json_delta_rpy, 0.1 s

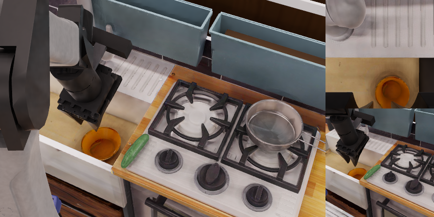R 296 146 -24, 34 6 -94, 1 -100 -6, 32. Camera -44 -174 613, 54 26 -80, 43 -90 0

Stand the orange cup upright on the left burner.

{"arm": {"position": {"x": -0.5, "y": 0.6, "z": -1.1}, "rotation": {"roll": -0.1, "pitch": 0.3, "yaw": 0.1}, "grip": 0.46}}
